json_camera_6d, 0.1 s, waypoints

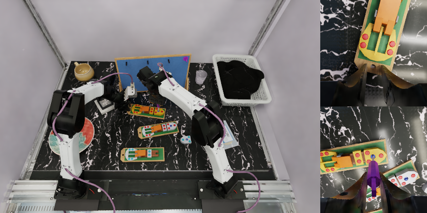R -8 -20 931, 12 10 99, 95 26 -14, 17. L -170 4 1016, 70 33 64, 10 83 -54, 22. Camera 889, 2 -54 -84
{"right": {"position": [-0.008, -0.020, 0.931], "rotation": [0.275, -0.959, 0.069, 0.954, 0.263, -0.142], "gripper": 0.017}, "left": {"position": [-0.170, 0.004, 1.016], "rotation": [0.712, -0.441, -0.546, 0.102, 0.835, -0.541], "gripper": 0.022}}

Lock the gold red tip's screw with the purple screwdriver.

{"right": {"position": [-0.004, -0.027, 0.916], "rotation": [0.231, -0.970, 0.079, 0.969, 0.222, -0.112], "gripper": 0.001}, "left": {"position": [-0.175, 0.014, 1.027], "rotation": [0.735, -0.444, -0.513, 0.111, 0.825, -0.555], "gripper": 0.022}}
